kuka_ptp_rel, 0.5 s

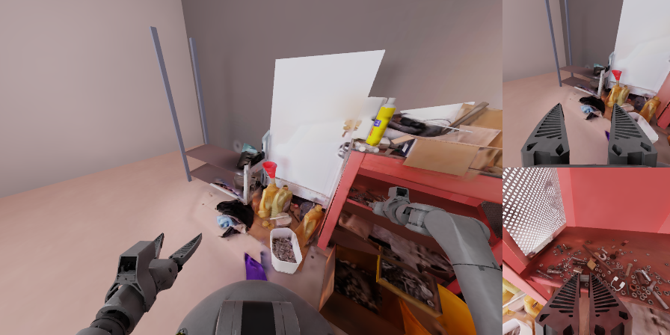R joints -53 -31 27 -106 43 -59 -17, 589 -599 18, 74 -34 -58, -41 -91 0, 20. L joints 128 -4 -8 -163 -6 17 -5, 335 260 97, 93 1 -37, 1 -100 2, 119. Base. Camera 37 24 548, 86 1 -50, 2 -100 1

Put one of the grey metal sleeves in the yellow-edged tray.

R: PTP_REL {A1 0.32, A2 0.26, A3 0.54, A4 -1.01, A5 -0.11, A6 -1.22, A7 -0.08}
R: GRIP(9.7)
